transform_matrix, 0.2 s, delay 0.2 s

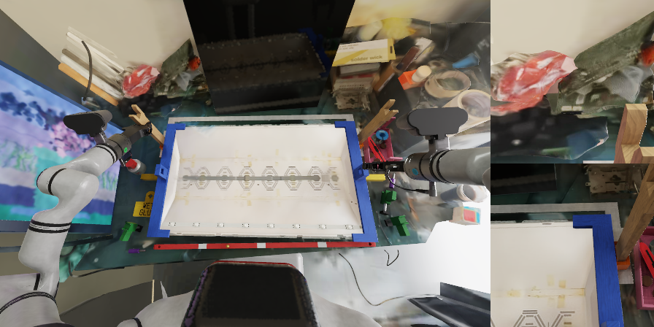R 339 -333 203, 34 0 -94, 0 -100 0, 53. L 498 374 177, 78 -1 -63, -1 -100 0, 14. Camera 146 -4 750, 35 6 -94, 2 -100 -6
right matrix: 0.941 -0.001 0.339 0.339 -0.001 -1.000 0.000 -0.333 0.339 -0.001 -0.941 0.203; gripper: 0.053
left matrix: 0.629 -0.007 0.777 0.498 -0.002 -1.000 -0.008 0.374 0.777 0.004 -0.629 0.177; gripper: 0.014

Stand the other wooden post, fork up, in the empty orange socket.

right matrix: 0.941 -0.001 0.339 0.339 -0.001 -1.000 0.000 -0.333 0.339 -0.001 -0.941 0.202
left matrix: 0.629 -0.007 0.777 0.497 -0.001 -1.000 -0.009 0.374 0.778 0.005 -0.629 0.175; gripper: 0.040
